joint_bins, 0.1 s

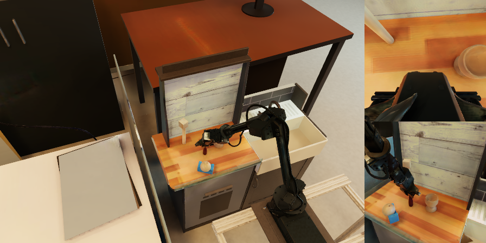R joints 28 25 26 -44 17 70, 347 144 63, 47 -1 -88, -3 -100 0, 16. Camera -270 427 931, 65 -19 -73, -29 -96 -1

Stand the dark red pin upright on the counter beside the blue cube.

128 130 129 125 128 132 170
